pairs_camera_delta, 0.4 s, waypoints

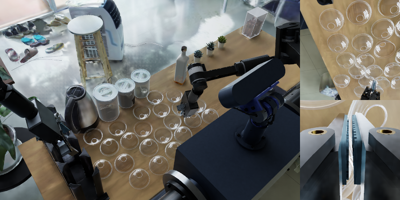R 174 73 1357, -8 37 93, -21 -91 35, 3. L -259 138 848, 25 50 83, -46 -69 56, 84. Camera 1114, 0 -67 -74

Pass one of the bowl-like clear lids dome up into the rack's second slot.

R: position x=-28 y=-29 z=-55 rotation rx=-3.1 ry=-1.8 rz=+5.1 grip=+1 | L: position x=+3 y=+0 z=+2 rotation rx=-0.9 ry=+0.1 rz=-2.6
